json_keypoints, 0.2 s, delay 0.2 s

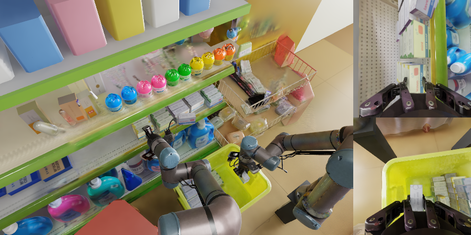R 310 -135 326, -17 -2 -98, 14 99 -5, 35. L 712 264 593, 86 -3 -51, -51 2 -86, 47. Camera 111 465 1584, 49 -32 -81, -54 -84 0
{"right": {"points": [330.8, -132.5, 444.4, 306.1, -162.3, 327.6, 313.9, -108.4, 324.9]}, "left": {"points": [608.8, 266.9, 654.6, 694.7, 264.4, 564.5, 728.9, 263.1, 621.7]}}

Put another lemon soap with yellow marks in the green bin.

{"right": {"points": [312.1, -127.0, 270.1, 282.5, -151.1, 155.9, 282.9, -131.2, 153.3]}, "left": {"points": [564.5, 269.4, 651.9, 650.0, 267.2, 561.4, 684.3, 265.7, 618.2]}}
